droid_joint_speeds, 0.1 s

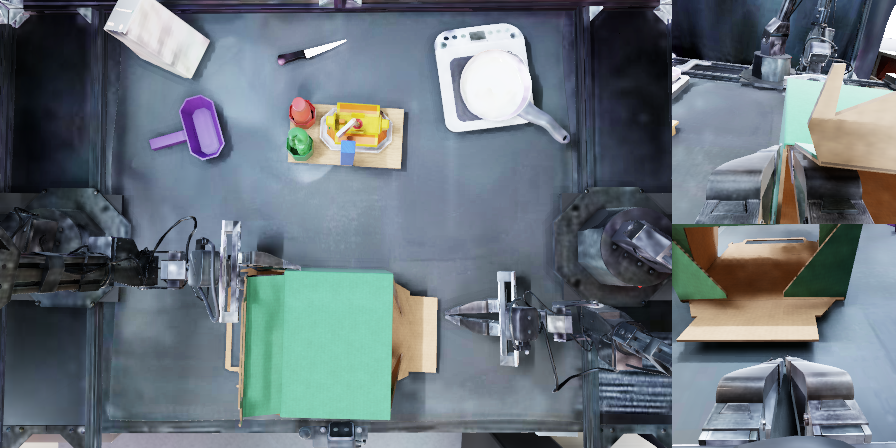R joints 55 21 74 53 -71 7, -118 -191 15, -2 92 -39, 100 0 -3, 0. L joints -10 12 67 -11 -73 -5, -37 74 108, -1 -99 -11, -99 0 12, 2. Camera 2 4 852, 4 1 -100, 0 -100 -1

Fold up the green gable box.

[0.03, 0.02, 0.00, 0.03, -0.01, 0.01, 1.00, 0.00, 0.00, 0.00, 0.00, 0.00, 0.00, 1.00]
